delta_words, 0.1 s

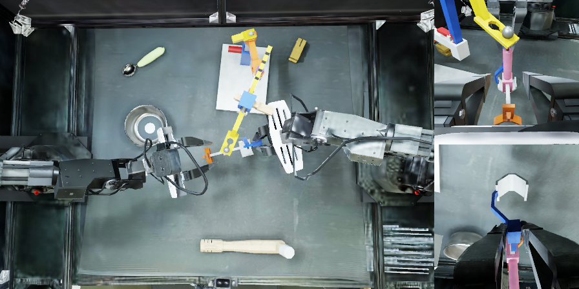R 82 710 60, -37 93 -5, 24 5 -97, 12. L -32 676 33, 91 35 21, 22 1 -98, 37. Camera 855, -2 100 8, 100 2 0

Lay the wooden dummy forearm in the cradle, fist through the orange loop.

R right 0 tipaway 0 close 12 L right 17 down 3 away 3 tipaway 0 open 1
